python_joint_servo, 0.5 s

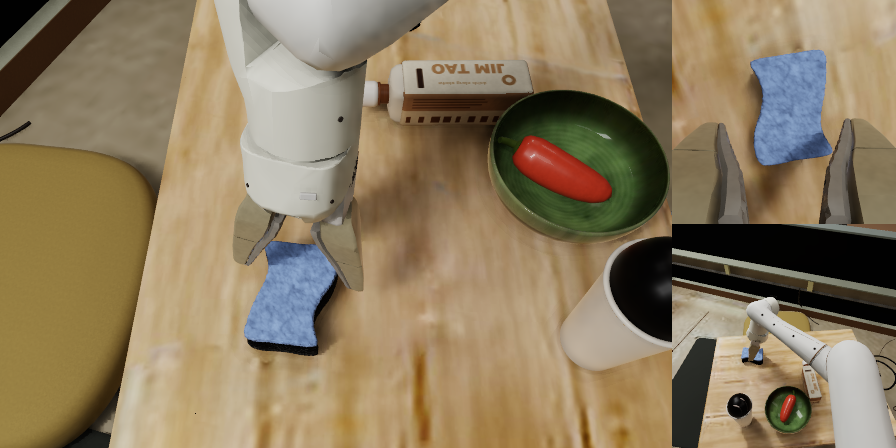R joints -2 71 80 44 -59 85 -34, 705 101 77, 6 25 -97, 98 -21 0, 92. Camera 661 308 559, 2 -47 -88, -100 -6 0
arm.servo_j([-0.036, 1.245, 1.404, 0.767, -1.028, 1.489, -0.587])
arm.gripper.move(0.092)

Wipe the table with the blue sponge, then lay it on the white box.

arm.servo_j([0.000, 1.262, 1.400, 0.725, -1.048, 1.486, -0.531])
